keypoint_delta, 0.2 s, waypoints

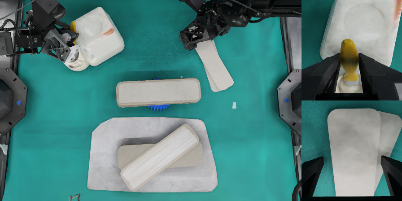R 160 797 352, 1 100 0, 89 0 45, 70. L -215 676 328, 44 75 48, 72 2 -70, 20. Camera 811, 0 98 20, 100 0 0

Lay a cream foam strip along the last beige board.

R501502497506501501498500498 L500497501494498506507499494
